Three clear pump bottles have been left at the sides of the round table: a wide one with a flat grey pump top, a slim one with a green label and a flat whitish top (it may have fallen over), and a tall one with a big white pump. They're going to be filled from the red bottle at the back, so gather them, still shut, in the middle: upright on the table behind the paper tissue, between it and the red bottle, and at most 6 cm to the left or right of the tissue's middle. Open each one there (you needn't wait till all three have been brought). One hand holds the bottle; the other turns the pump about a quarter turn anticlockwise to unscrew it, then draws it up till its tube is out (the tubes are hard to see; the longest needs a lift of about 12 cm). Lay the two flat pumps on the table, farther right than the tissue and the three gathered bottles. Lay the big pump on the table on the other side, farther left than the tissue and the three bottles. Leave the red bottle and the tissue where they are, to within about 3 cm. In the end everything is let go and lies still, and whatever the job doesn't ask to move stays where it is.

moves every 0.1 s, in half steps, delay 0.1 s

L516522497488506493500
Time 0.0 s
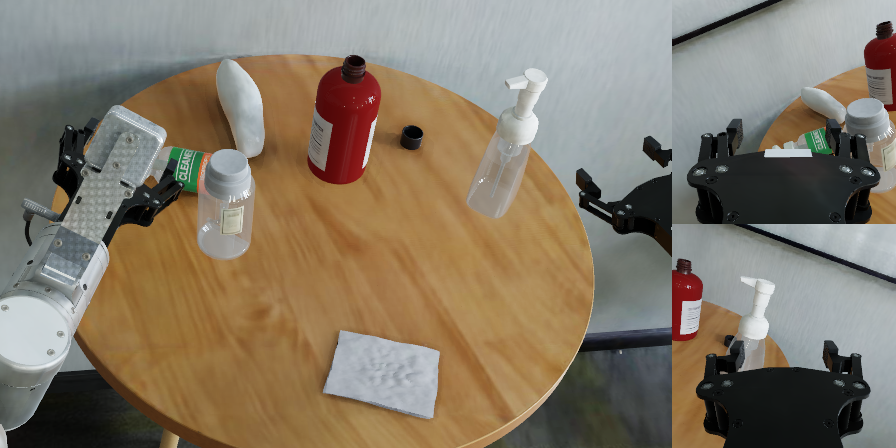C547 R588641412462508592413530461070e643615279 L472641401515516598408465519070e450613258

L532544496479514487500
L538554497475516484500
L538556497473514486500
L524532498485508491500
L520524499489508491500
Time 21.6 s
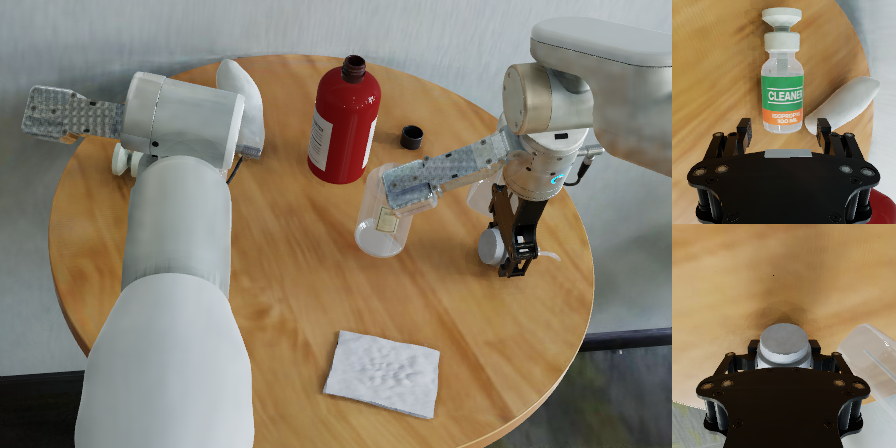C547 R568674410509597522516521403043e597578330 L485663419501577563488563423055e490609296

R500508494
R501506492 L504504498
R503506492 L504504498
R502506494 L502504498
R500506494
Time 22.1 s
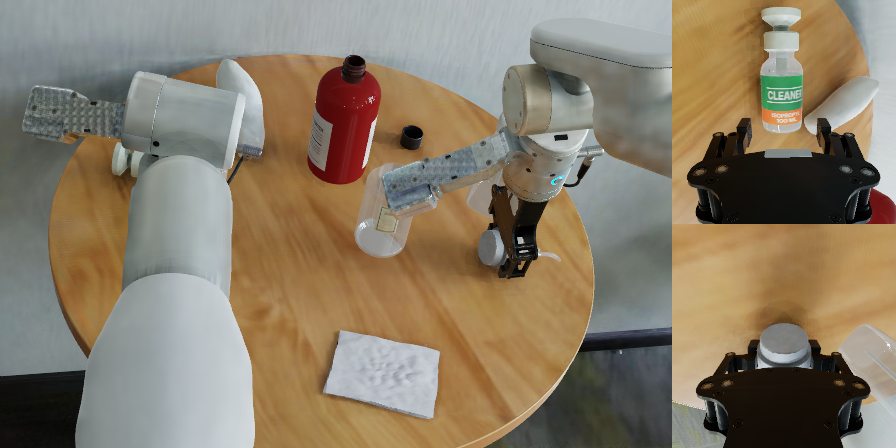C547 R568675409509597522516521403043e597578330 L485663419501577563488563423055e490609296

R500506494
R500506494
R500506494
R500506494
R500506496
R500506496
R500504496
R500504496
R500504496
R500504496
R500504496
R500504496
R500504496
hold
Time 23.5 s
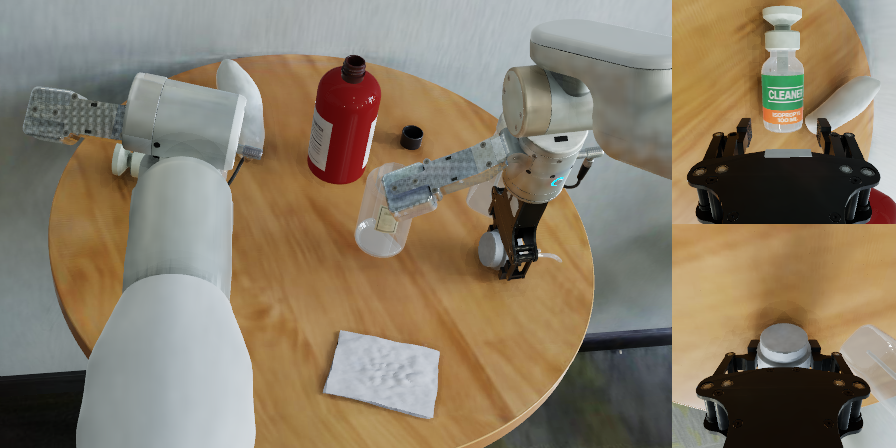C547 R568675409509597522516520403043e597579330 L485663419501577563488563423055e490609296

hold
hold
hold
R500500500500500500525 L501518516
R500498500500500500525 L502536534
R500498500500500500522 L502536534
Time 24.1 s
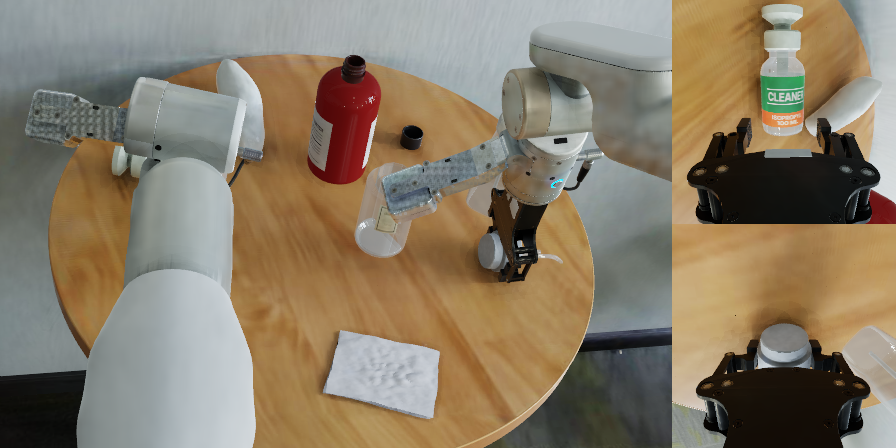C547 R568676408509597521516519403060e598578330 L486667422501577564489563423055e490606299

R499492508502500500506 L500528528
R500468506 L499520520
R498448504 L497514514
R497452510 L497506510e487476519
R495458510 L495502508e487480515
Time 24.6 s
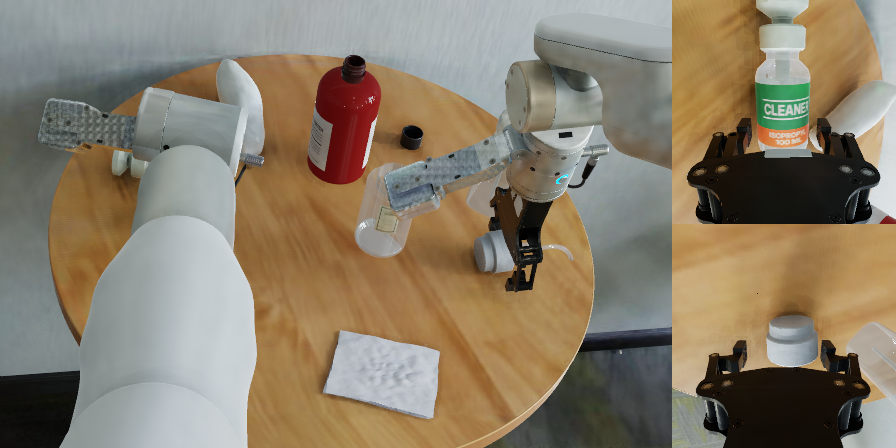C547 R568671407510597521516519403066e601576331 L487673427502577563490563423055e489598306

R496458506 L489502507
R497456510 L494502506
R497462512 L496500506
R497474510 L498498504
R497484510 L498498502500500500492
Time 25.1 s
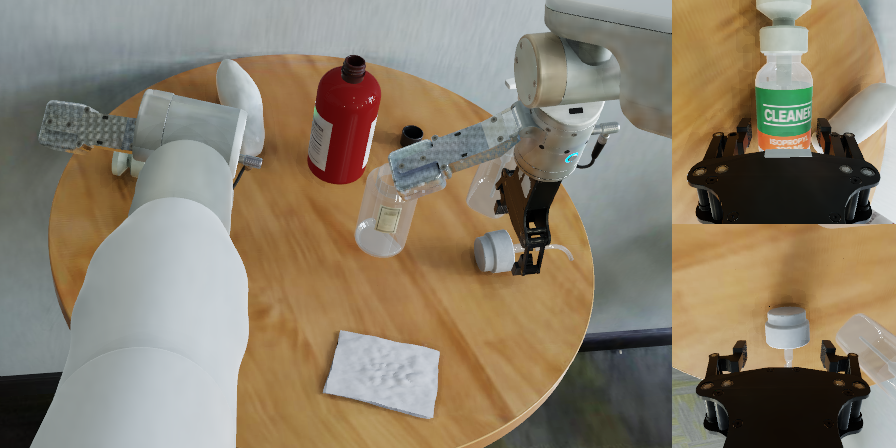C547 R568665406509597521516519403066e605572333 L486674428501578563488563423054e488595309

R499488510 L500500500500500500492
R499488510 L500500500500500500460
R499488510 L500500500500500500460
R499488512 L500500500500500500460
R499488512 L500500500500500500460
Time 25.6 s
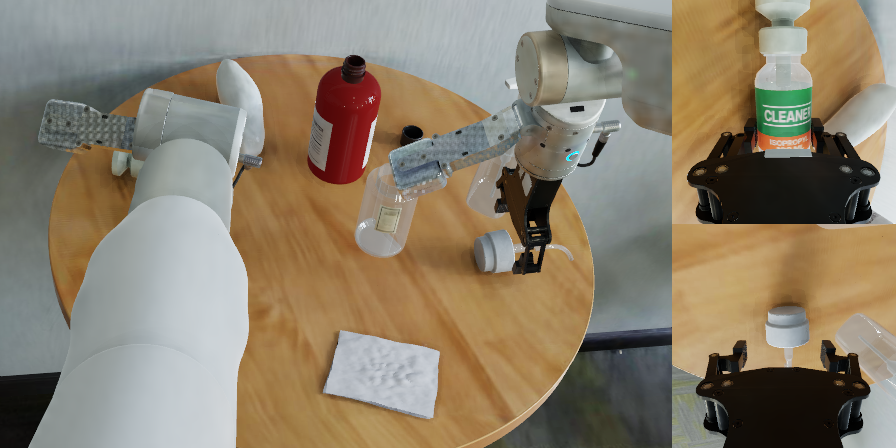C547 R568665406509597520516519403066e605572333 L486674428501578563488563423044e488595309

R497488512 L500500500500500500460
R497488510 L500494498
R497488510 L498488496
R497488510 L498484498
R497488512 L494482498
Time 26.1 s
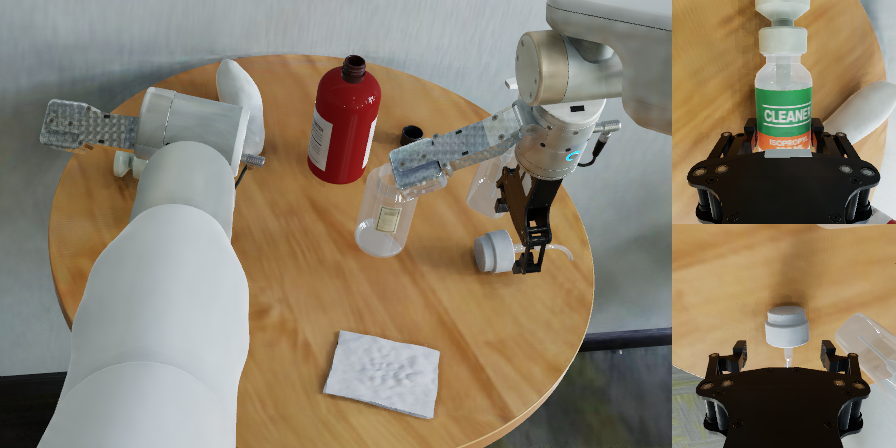C547 R568665406509597520516519403066e605572333 L486673427501578563488562423044e488597307

R497488512 L496486498
R497492508 L496492500e484506495
R498494506 L496496502e486500499
R498494506 L488496501
R498492506 L494494504
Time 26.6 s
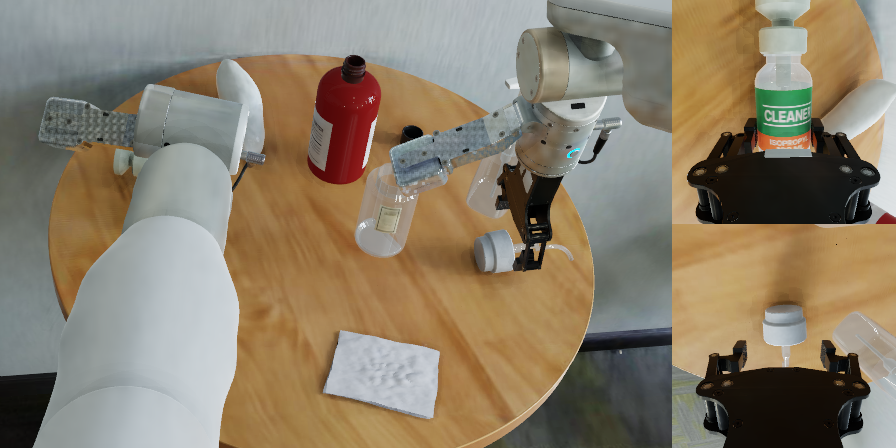C547 R568665406509597521516519403066e605571333 L486672426502578563489562423044e486599305

R497492508 L494494504
R497492508 L494494504
R497494508 L494494504
R498494506 L494494504
R498494506 L494494504
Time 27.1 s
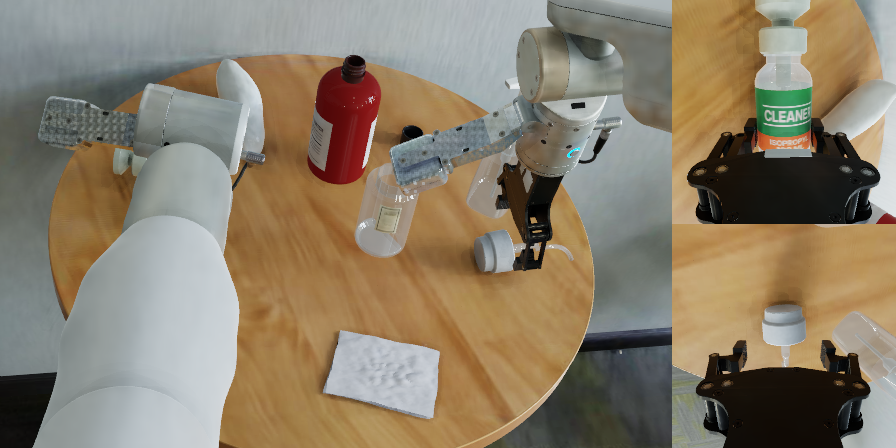C547 R568665407509597521516519403066e605571333 L486672426502578563489562423044e486599305

R498494506 L494494504
R498494506 L494494504
R498494506 L496494504
R498494506 L498496502
R498494506
R498496504
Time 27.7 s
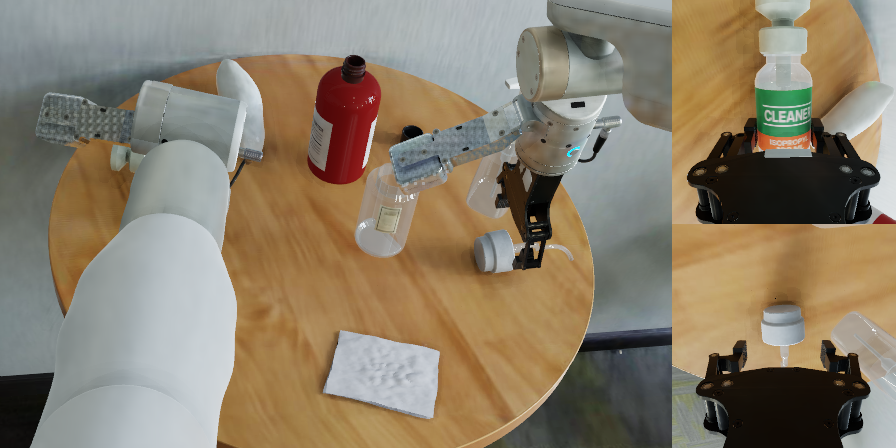C547 R568664407509597521516520403066e605571333 L486670427501577563488563423044e486600305

hold
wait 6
L506498474494506502490
L512496447490514503490
L515496435490516505490
L517498433490516505490
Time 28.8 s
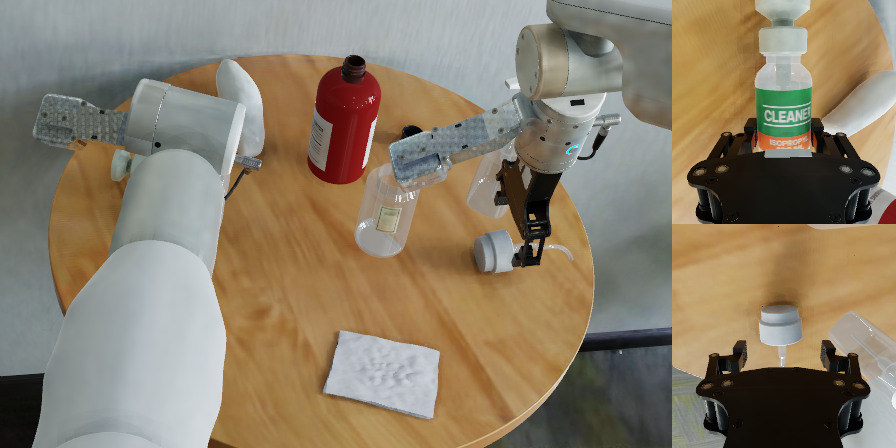C547 R568664407509597522516520403066e605571333 L487671416504582556480556420044e483606298

L520496437490516505490
L516498441490514505490
L516498449490514503490e470514474
L513502453488516503490e467506482
L502500474494510506490
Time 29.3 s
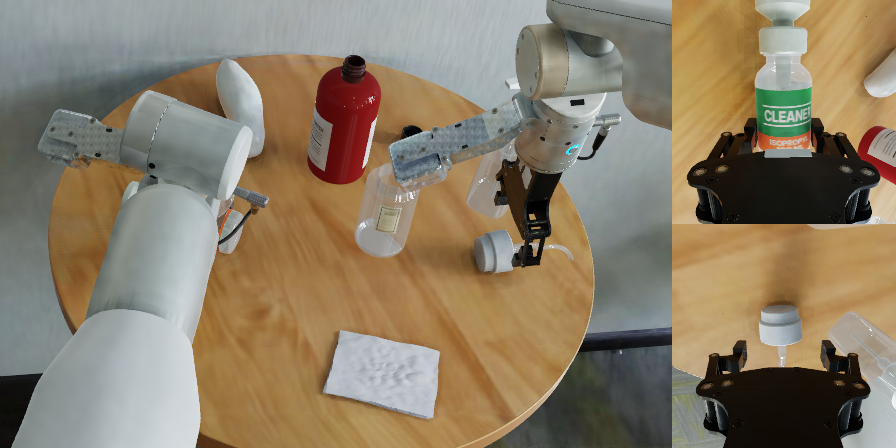C547 R568664407509597522516520403066e605571333 L491671402508588547468547418044e480612290

L507500480494510504490
L508502474490512503490
L505502482492508503490
L505502484494508504490
L507500484492512503490e484492505
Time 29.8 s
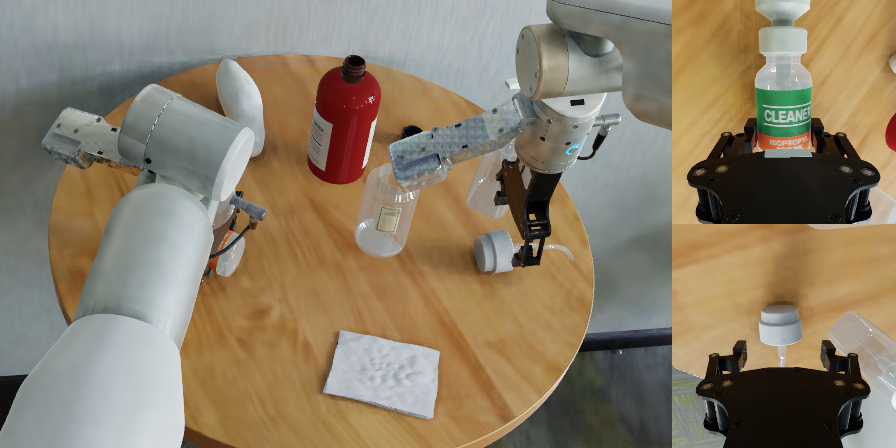C547 R568664407509597522516520403066e605571333 L492671397509591540460540418044e477612290

L505498488494510502490e481490507
L501498490494510504490
L505500486490512505490
L505498492492510503490
L504498494492510503490
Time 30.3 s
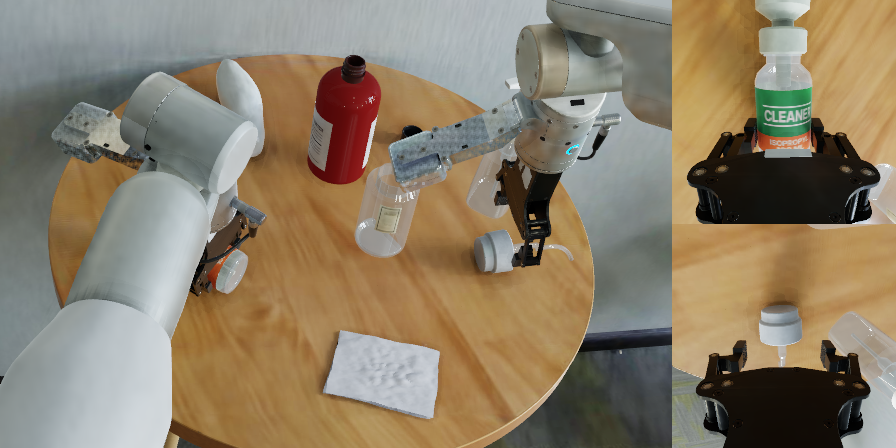C547 R568664407509597522516520403066e605571333 L492672394509594533452533419044e475611291

L505500488490514503490
L506498494494510502490
L504498500e491492507
Le492494505
hold
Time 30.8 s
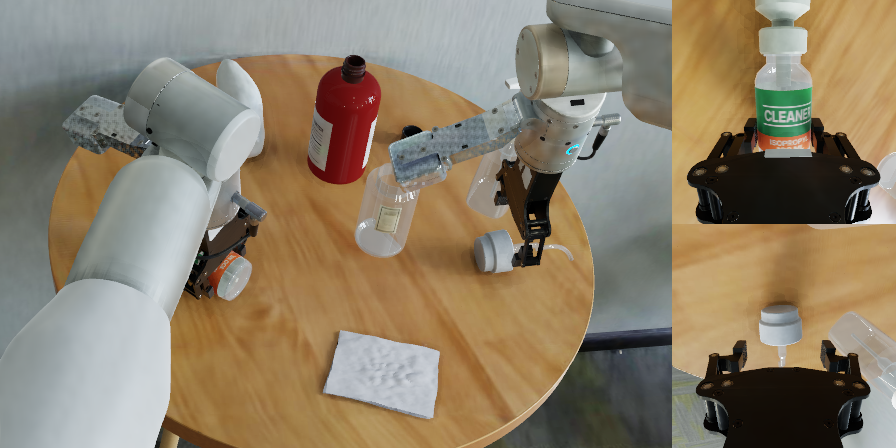C547 R568664407509597522516520403066e605571333 L493672392509596528446528421044e474609293

L502498504
L502498504
hold
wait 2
L502504500
L502508500
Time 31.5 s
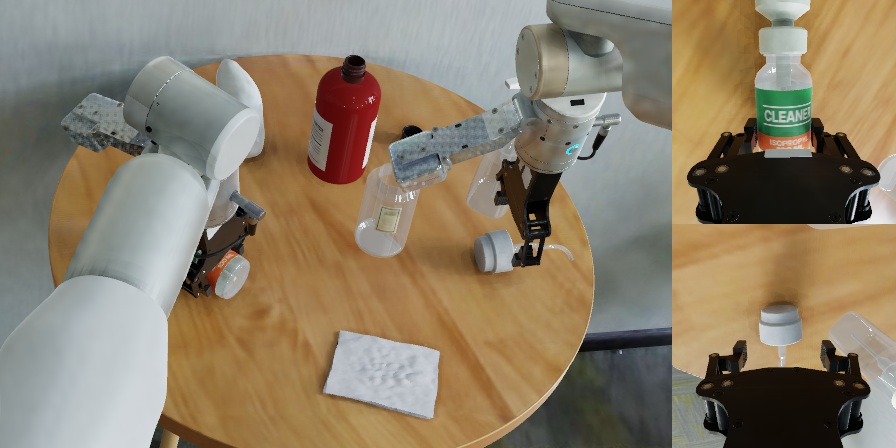C547 R568664407509597522516520403066e605571333 L493672393509595528446529421044e474609293

L502512498
L502512498
L502508498498500500514
L502504498498500500513
L498502504495502492512e487482515
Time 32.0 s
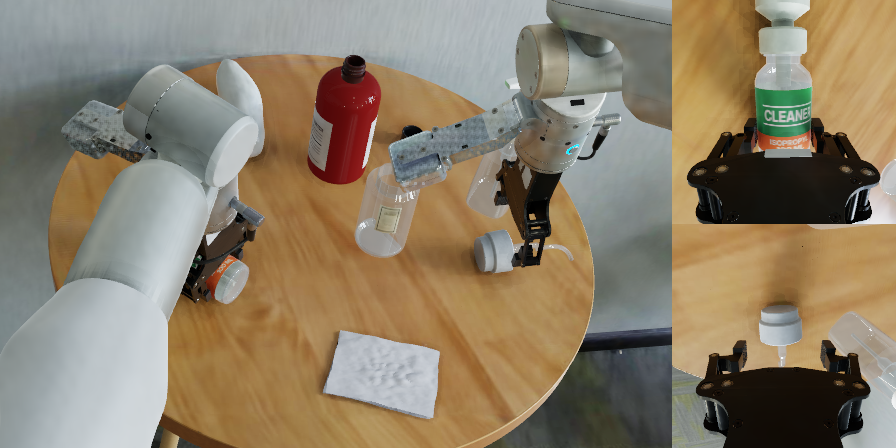C547 R568664407509597522516520403066e605571333 L494674393511596527447529421054e473606296

L493506508489506483500e484470529
L475508510487506483500
L477508510485506481500
L481508511485506481500
L485506511485506481500
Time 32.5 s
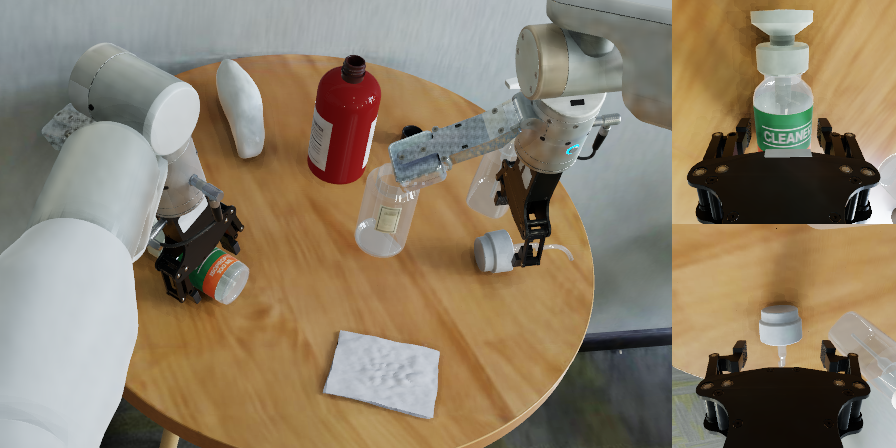C547 R568664407509597522516520403066e605571333 L490676395529595515446529421056e472599303

L492504505491502489460
L494500500496500498460
L502502498500500500460
L504502498500500500460
L502502498498500500460
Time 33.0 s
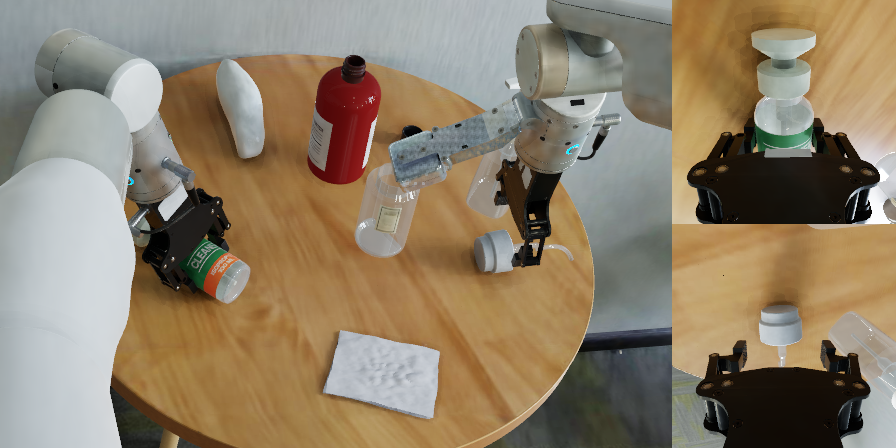C547 R568664407509597522516520403066e605571333 L489676396532594513447529420044e474592308

L500502498498502500460
L502488498
L502474498
L502466500
L498468500
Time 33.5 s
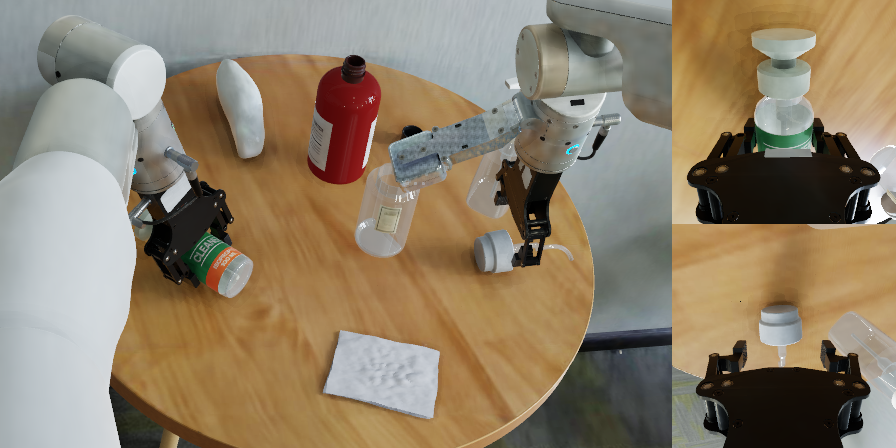C547 R568664407509597522516520403066e605571333 L490670395532594512446528421044e473593308

L498482500
L498494500
L498502496
hold
hold
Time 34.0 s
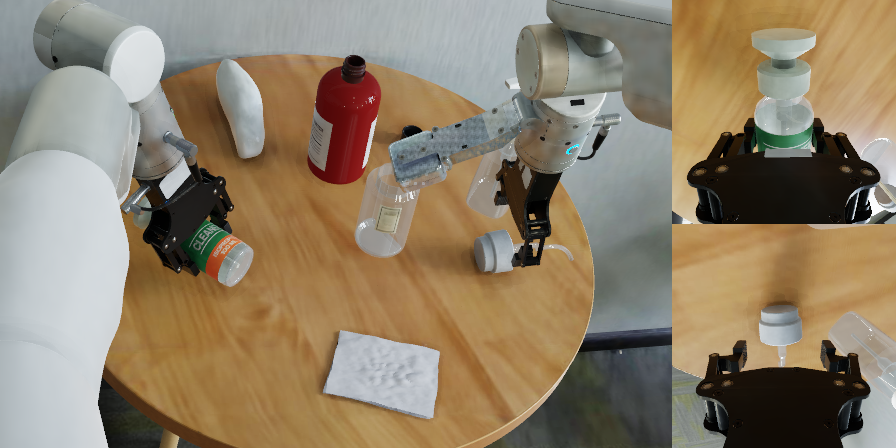C547 R568664407509597522516520403066e606570333 L490669395532594512446528421044e472596305

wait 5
R498470494 L510500499512506503490
R495440488 L518498499522512507490
R495440492 L520502495520514507490
R491442487500500502491 L522500496520514507490
R485438479498502502491 L520500497521514509490
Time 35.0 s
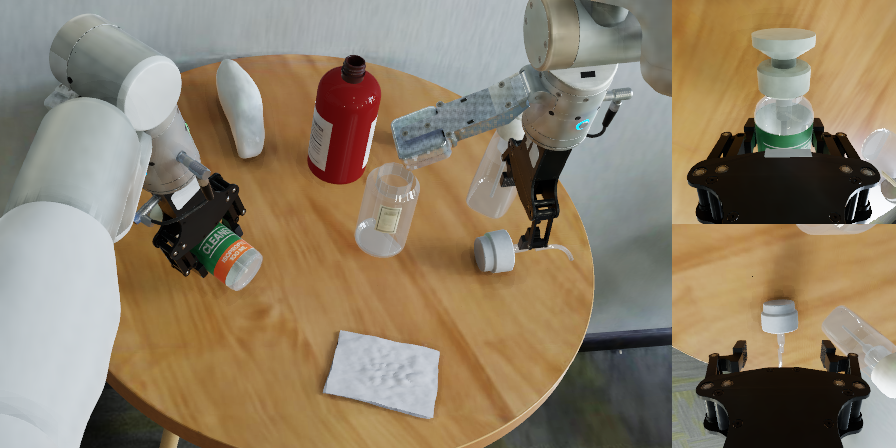C547 R566652404509597521515520403061e610564334 L493668396528593524437537431044e468603298

R483434481500502502493 L522500496521514509490
R471452478497512514500 L526500494525516510490
R462472471494524524500 L530498494529520510490e469524454
R456484469496528528500e528502496 L535500490531522512490e469520454
R452492463496526530500e532512494 L533500492531522514490
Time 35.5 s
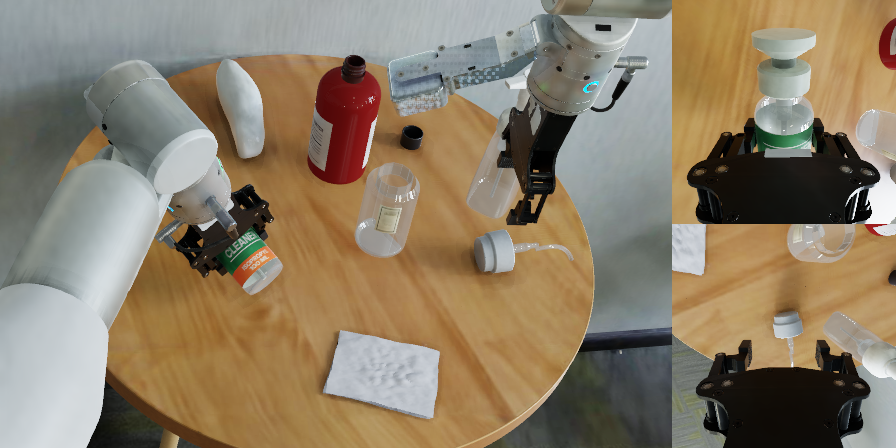C547 R558643398498598519498519402057e615562333 L499667396525588542426545450044e464608289

R456492465496526528500 L537500491531522512490
R454494465498528530500 L537500491531522512490
R450496463500528530500 L535502490531522512490
R453496459500526530500 L537502491531522512490
R451496459502526530500 L535500490529522512490
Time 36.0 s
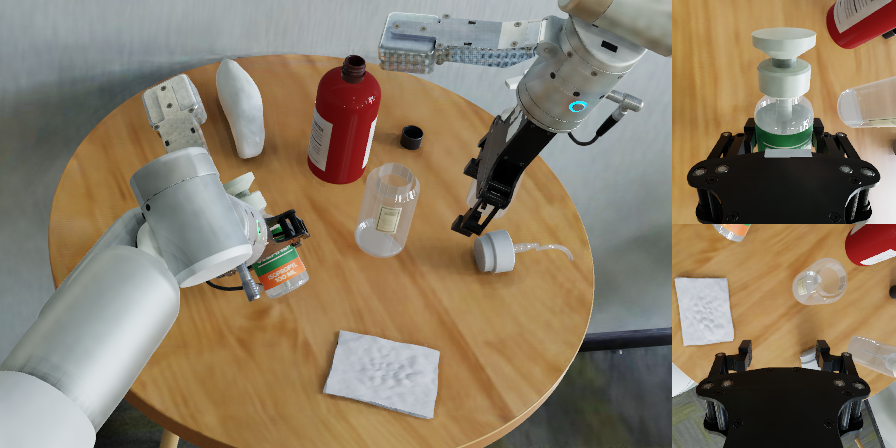C547 R545639390477594524467516407057e624572330 L508666395525574563413546482044e458611279

R451496461504528530500 L537500489529522512490
R455496461506528526500 L533500490531520512490
R458494465508528525500 L533502490531520512490
R453498461510528527500 L529502490529522512490
R451504457508528529500 L527502492529522512490
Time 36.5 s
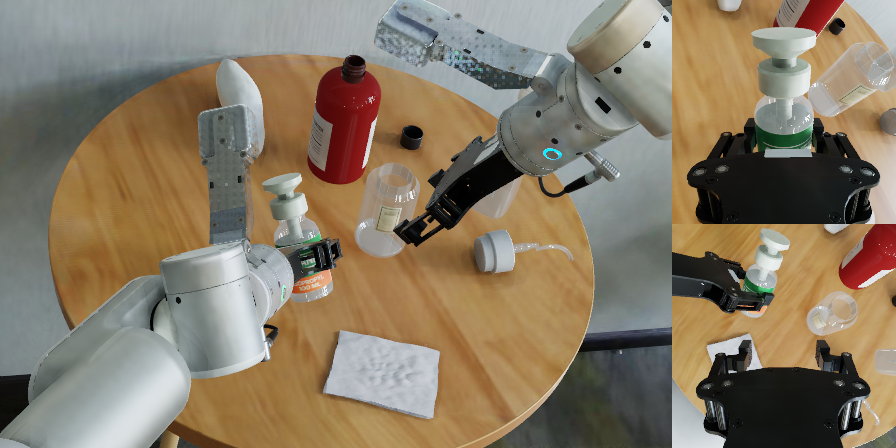C547 R535637385465585539444514419057e627585324 L515665394530558576408538508044e454611274

R449512454508526529500e495576456 L522504494531520514490
R451518457510526527500e498552464 L523506492531520514490
R470530468515526519500 L523506492529520512490
R474540468513526521500 L519506493529520512490
R484544475515526519500 L517506493529520514490
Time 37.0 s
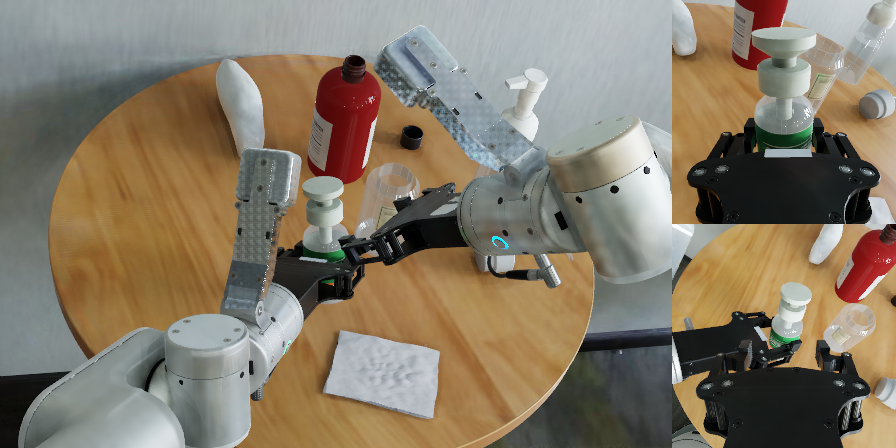C547 R525640379460569560422508438057e626602313 L520663393539538584408522533044e453611273

R491546479515526519500 L516506495529520514490
R495542484517526517500 L518504497531520512490
R497540486517528515500 L518504499531520512490
R497538486517528513500 L518512497521514509490
R497536486519526513500 L516516499512508505490
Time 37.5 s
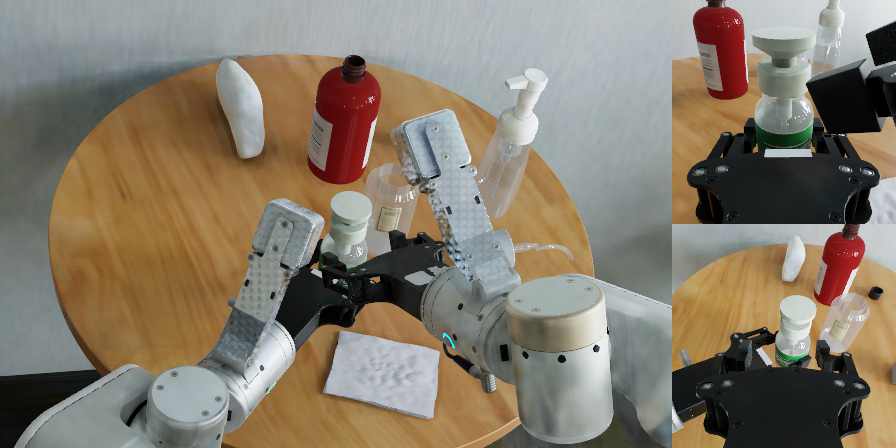C547 R525647378469550581408505462057e622613302 L524664392549521584414501550044e456612274

R497532488519526511500 L514516499504506502490
R499530488515524509500 L508516501
R497522490510516505500 L504508502
R499520492514518505500 L506508500
R500516496522526507500e441526460 L506510502
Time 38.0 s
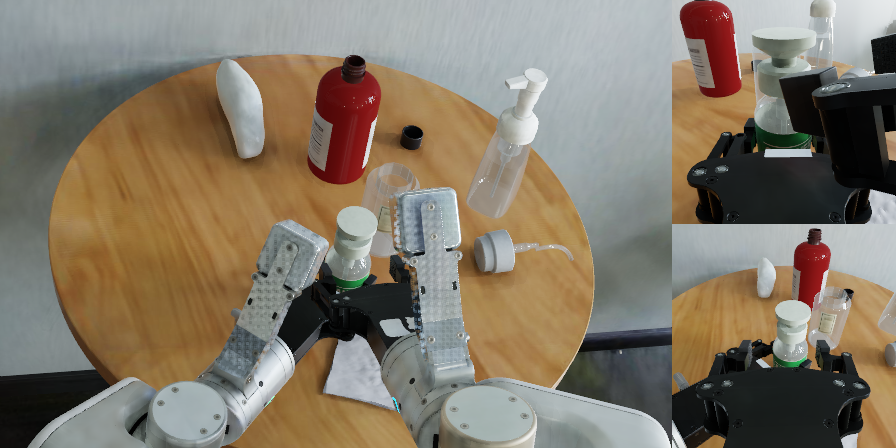C547 R525650378484533593402501482057e612620294 L525668392551520584415499552044e458613276

R497524490522528506500e425526453 L506508500
R499526490520530505500 L506502500
R498518494512518501500 L506502500
R494514494 L506502500
R500506498 L504502498
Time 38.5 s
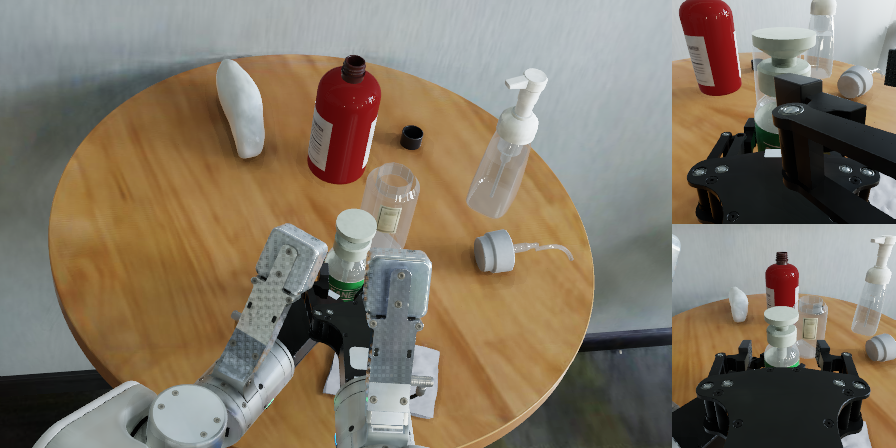C547 R525653377500518598400500500057e600623289 L525669392551520584415499552044e459613276

R500502498 L504502498
L504502498
L504502498
L504502498
L504502498
L504500498
L504500498
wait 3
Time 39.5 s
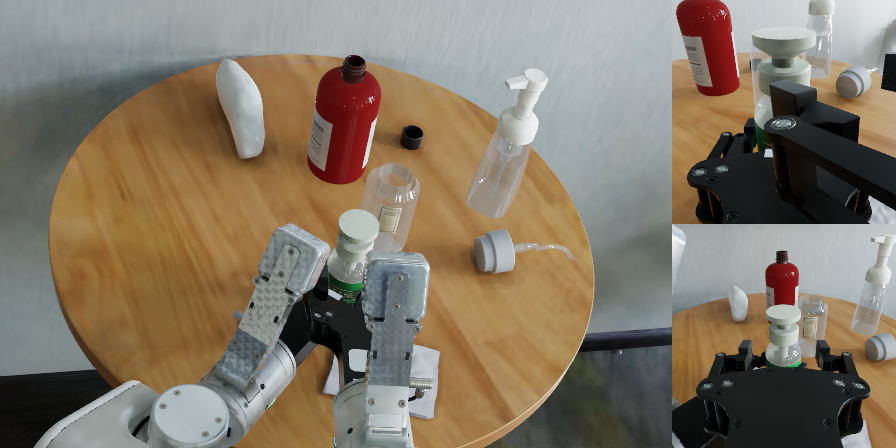C547 R525653377500518598400500500057e599622289 L526669392552520583415499553044e459613276

hold
R500506524
R501510548
R504506564
R502504564
R500504552e477492512
R499502542e481494509
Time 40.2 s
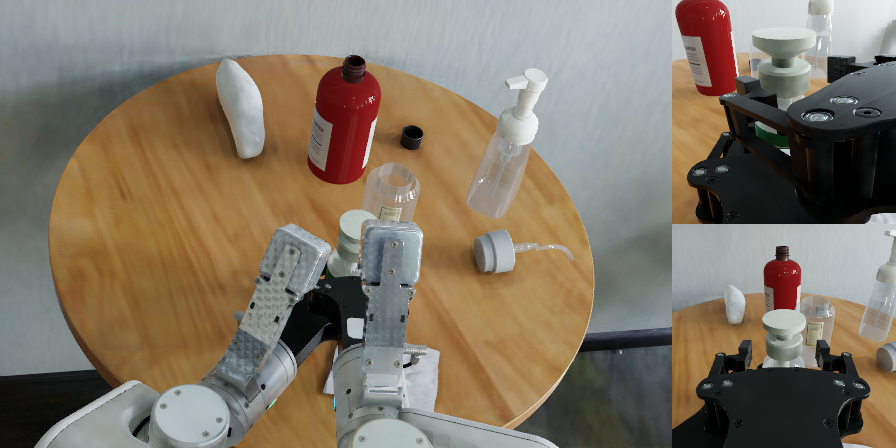C547 R525656390500518598400500500057e596621293 L526669392552520583415499553044e459613276

R500500522500500502460
R501498510500500502460
R502496504500500502460
R500498504500502500467
R500498504500502500467
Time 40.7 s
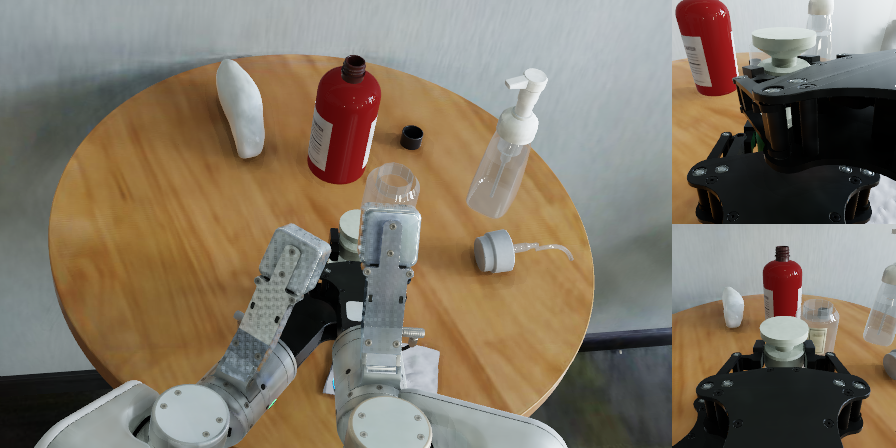C547 R525657392500519598400500500034e596620294 L526669392552520583415499553044e459613276

R500498504500500500467
R500498504500484500490
R498498504500466500490
R502498502502460500490
R502498500502460500490
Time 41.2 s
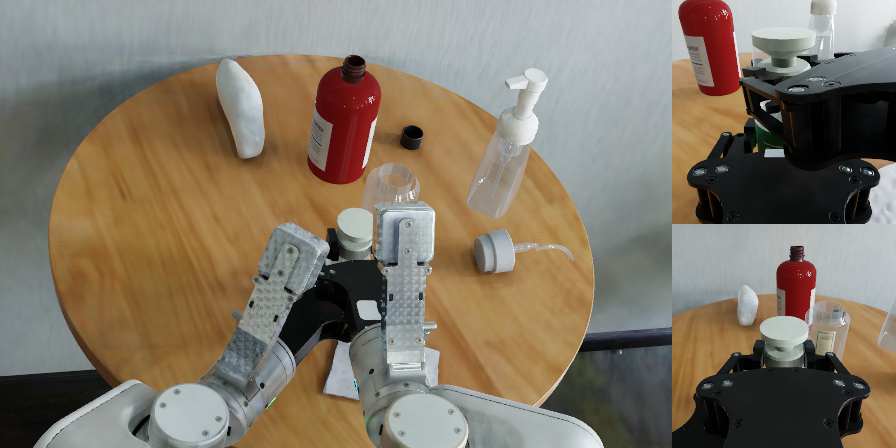C547 R524657392481519597402499481034e605620295 L525669392551520584415499552044e459613276

R502498500500460500490
R500498500500460500490
R500496500500460500490
R500498500500460498490
R500498500502460498490
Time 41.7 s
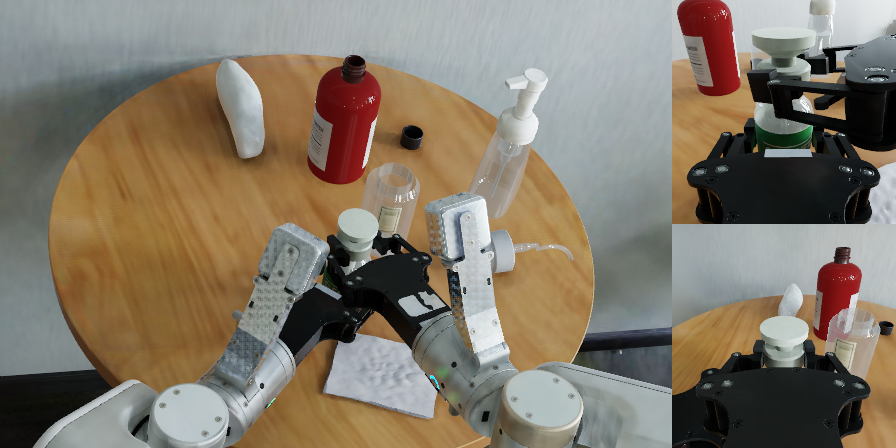C547 R524657392448519584415499448034e622615298 L525669392551520583415499553044e459613276

R500498502502460500490
R498498502502460500490
R498498502500460498490
R498498500500460498490
R498496500502460500490
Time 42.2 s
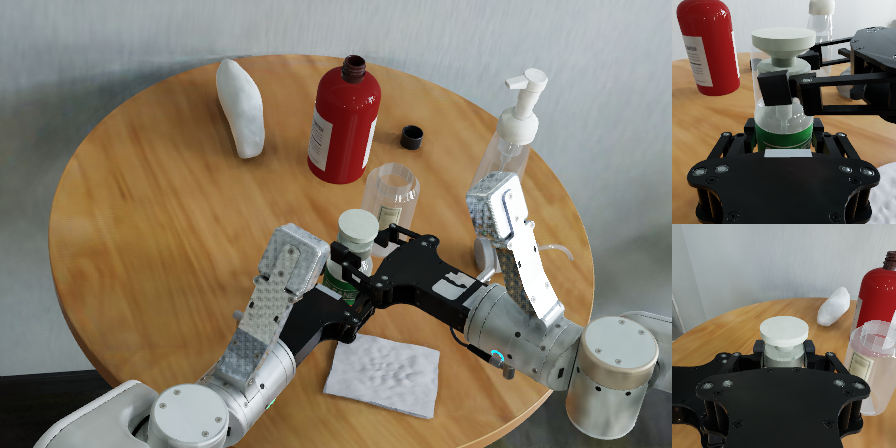C547 R523657392422519560439499421034e629609304 L526669392551520583415499553044e459613276

R498498500502460500490
R496498502502460500490
R494498502500460500490
R494498502500462498490 L498500504
R494496502502462498490 L498500504
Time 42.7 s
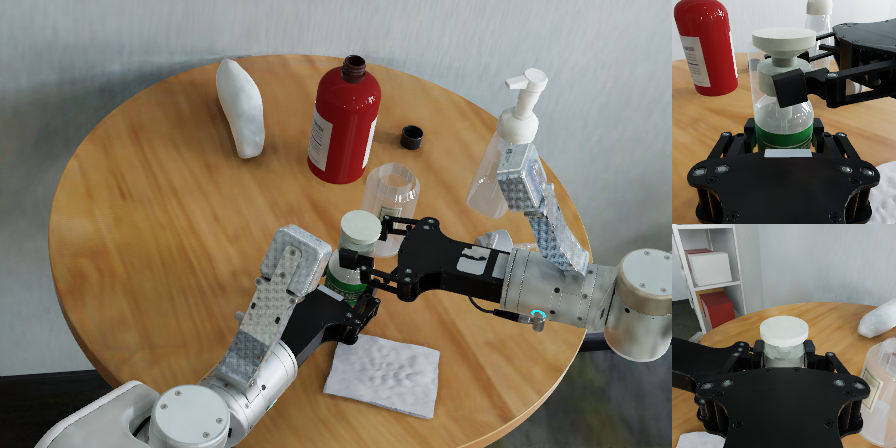C547 R524657391406519529471499404034e623604312 L526669391552520583415499553044e459613276

R494496502502460500490 L498500502
R492484503500476500490 L496502504
R492470503500492498490e499488510 L494500504
R494440502
R494418500
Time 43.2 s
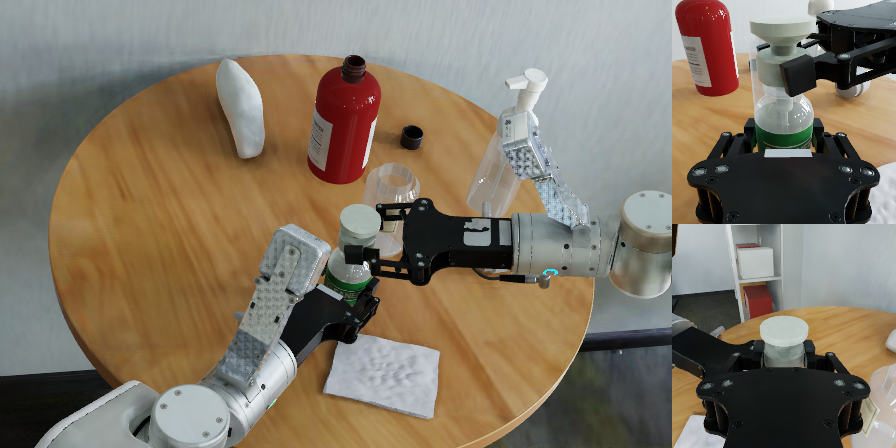C547 R523652391403520512487498401034e615599319 L526669392552520583415499553044e459613276

R496406498
R500400500
R500394502
R500394504
R500432504
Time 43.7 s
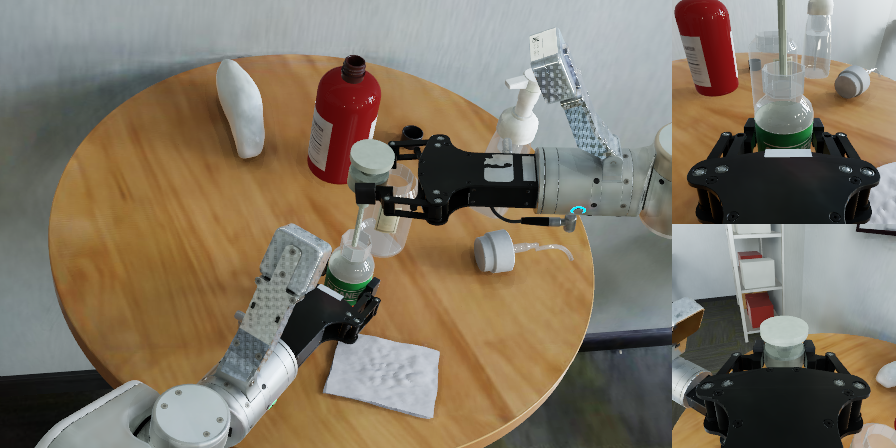C547 R523629391403520512488498401034e628594319 L526669392552520583415499553044e459613276

R500470504
R500496500
hold
hold
hold
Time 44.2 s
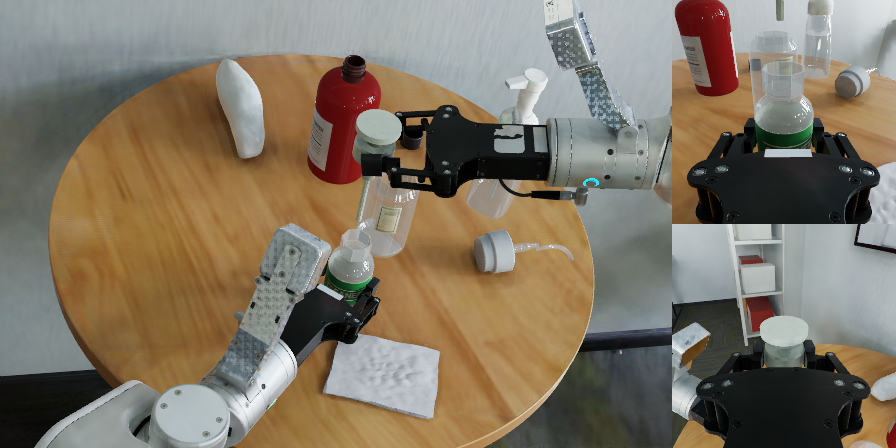C547 R523626391402519511488499401034e632591319 L526669392552520583415499553044e459613276

hold
R528506500501498488490 L500500500500498500526
R554512498502494474490 L500500500500498500526
R568516501504492468490 L500500498500500500523
R564520500504492470490 L500502496500500498507
R560530498504492468490 L502474496498514500500
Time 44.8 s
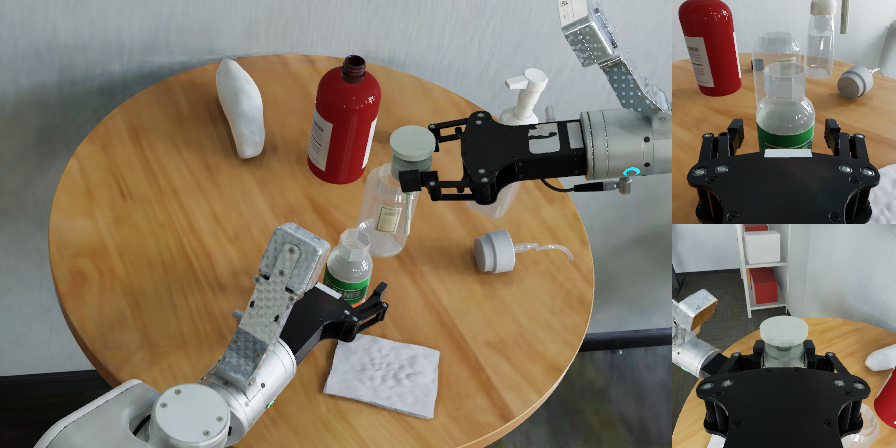C547 R534630390408538507493502400034e636587319 L525669392551520584415499552069e457612277

R558534498504492468490 L504446496496526502500
R554538498506494470490 L498424504500528504500
R552544500506494468490 L502426502500530502500
R548548497506494468490 L500438502498530502495
R542548499506494470490 L496446506498528504495
